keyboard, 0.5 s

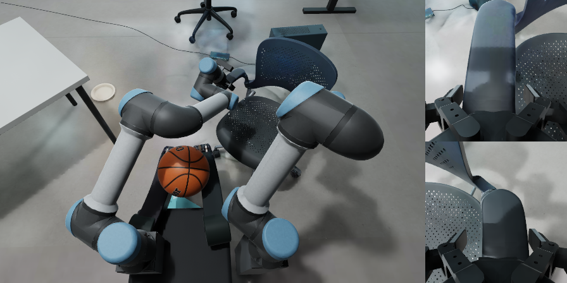R 528 972 697, 22 92 31, 81 1 -59, 85. L 77 997 967, 35 85 40, 76 0 -65, 85. Camera 1622, 0 86 51, 100 0 0

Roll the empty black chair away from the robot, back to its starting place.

R> a5 f2 s11 e1 l1 L> a4 r1 w3
